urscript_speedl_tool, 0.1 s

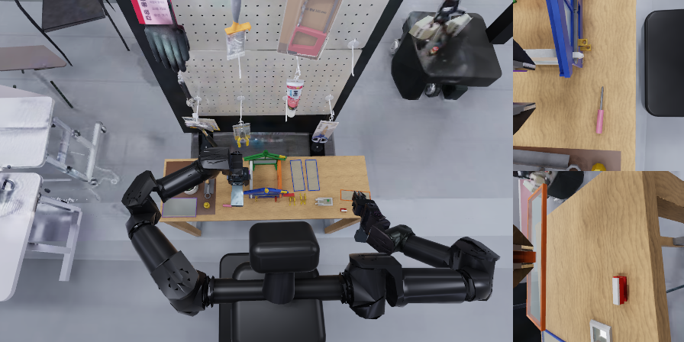R 444 1188 286, 3 70 71, -100 -3 8, 11. L -71 1124 324, -1 100 0, -100 -1 -3, 33. Camera 1354, 0 95 32, 100 0 0

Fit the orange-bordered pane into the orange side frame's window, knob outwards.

speedl(in_tool([-0.031, 0.113, -0.008, 0.18, 0.13, 0.57]), a=5) # right
rq_move(255) # right
speedl(in_tool([0.000, 0.000, 0.000, 0.00, 0.00, 0.00]), a=5) # left
rq_move(174) # left
